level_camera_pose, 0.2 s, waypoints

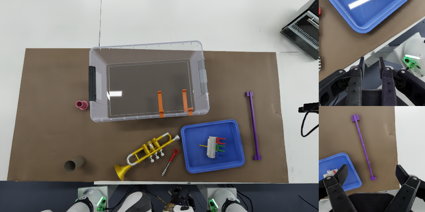R 609 588 52, 0 100 0, 98 0 -20, 89. L 137 781 -318, 43 89 15, 80 -30 -52, 30. Camera 891, 1 99 13, 100 -1 0
R652647263500600500598500480089 L534695171543589515580470448030

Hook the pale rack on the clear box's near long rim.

L545692177546589501579459454029
